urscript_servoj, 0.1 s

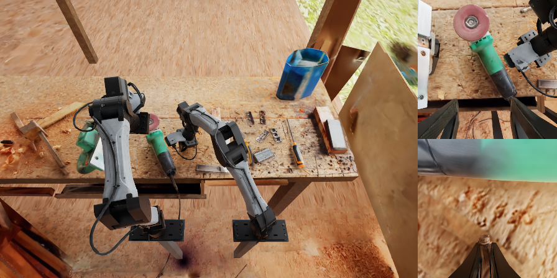R joints 34 142 119 -65 -24 -87, 363 128 14, -20 36 -91, 86 52 1, 11. L joints 12 78 98 -84 5 11, 278 243 300, 45 1 -89, -1 -100 -1, 51. Camera -184 4 918, 56 0 -83, 0 -100 1
servoj([0.5857, 2.4736, 2.0762, -1.1411, -0.4272, -1.5180]) # right
rq_move(226) # right
servoj([0.2074, 1.3538, 1.7105, -1.4628, 0.0906, 0.2004]) # left
rq_move(122) # left

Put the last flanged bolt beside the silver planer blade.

servoj([0.5873, 2.4617, 2.1413, -1.1756, -0.4317, -1.5159]) # right
rq_move(255) # right
